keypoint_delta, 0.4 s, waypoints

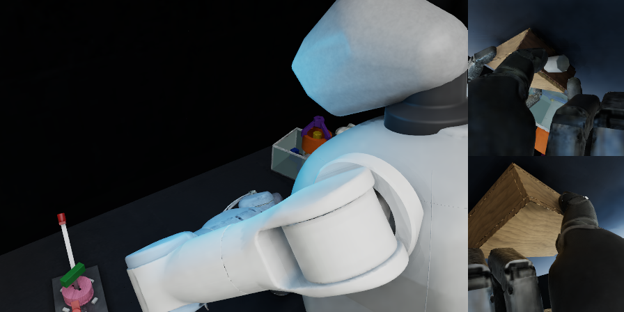R 258 769 895, -32 94 -13, 40 0 -92, 73, tips -63 -51 200, -64 -138 201, -27 -76 98, -7 -80 92, 11 -87 83. L 141 762 847, 46 87 20, -41 0 91, 33, tips -49 75 197, -49 119 198, -22 76 100, -3 78 94, 16 85 83. Camera 797, 0 55 84, 100 0 0

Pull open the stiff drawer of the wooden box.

R500506500506500486494500514t500501500i500500500m500500500l500500500 L508513503515501470487501531t505509496i505488496m500500500r500500500l500500500
